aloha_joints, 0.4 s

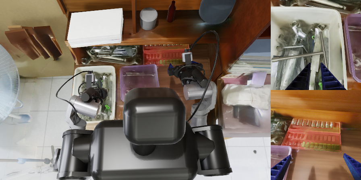R joints -10 -7 -6 -138 -13 86 -92, 438 -223 194, 80 11 -60, 13 -99 0, 103. L joints 1 22 -6 -144 15 96 65, 331 211 123, 57 -7 -82, 0 -100 9, 22. Camera -40 15 1210, 32 0 -95, -4 -100 -1
[0.024, 0.384, -0.105, -2.521, 0.258, 1.668, 1.135, 0.21, -0.171, -0.126, -0.108, -2.400, -0.230, 1.502, -1.607, 1.00]

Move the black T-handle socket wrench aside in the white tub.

[-0.051, 0.390, -0.206, -2.468, 0.217, 1.729, 1.014, 0.21, -0.171, -0.126, -0.108, -2.400, -0.230, 1.502, -1.607, 1.00]
